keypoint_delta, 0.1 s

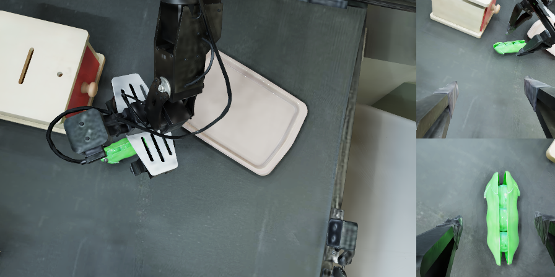R -130 661 117, -47 86 -20, -39 0 92, 61. L -207 517 -100, -4 45 89, 97 -21 15, 61. Camera 700, 0 98 19, 100 0 0

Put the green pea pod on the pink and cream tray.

R499511502499501503500499504
